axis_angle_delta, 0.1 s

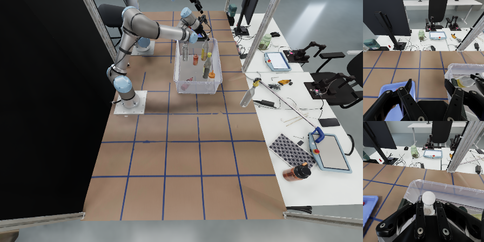R 663 179 221, 69 13 -71, 18 -98 0, 26. L 617 422 334, 64 1 -76, 1 -100 0, 88. Camera 436 -1116 995, -1 49 -87, 100 0 -1

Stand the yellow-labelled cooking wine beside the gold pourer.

right position: 0.3 -0.4 5.4; rotation: 0.33 -0.66 -0.68 0.3; gripper: 0.0
left position: 0.0 0.0 0.0; rotation: 0.46 -0.25 -0.85 0.1
